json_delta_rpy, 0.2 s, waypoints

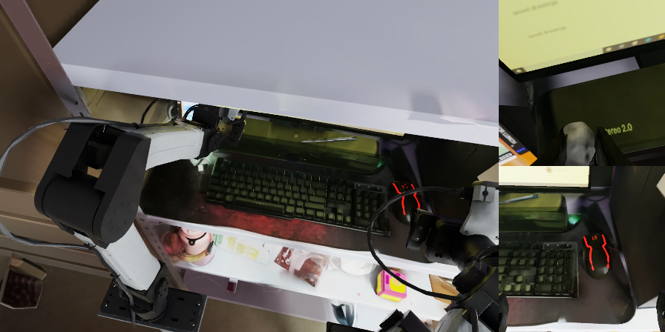R 191 -272 231, 85 1 -53, 1 -100 0, 98. L 437 169 128, 80 -2 -60, -16 -97 -18, 18. Camera -119 7 718, 58 11 -80, 20 -98 1

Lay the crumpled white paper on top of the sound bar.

{"right": {"position": {"x": 0.0, "y": 0.1, "z": 0.0}}, "left": {"position": {"x": 22.1, "y": -17.0, "z": -5.4}, "rotation": {"roll": -0.8, "pitch": -1.2, "yaw": -3.9}, "grip": 0.15}}
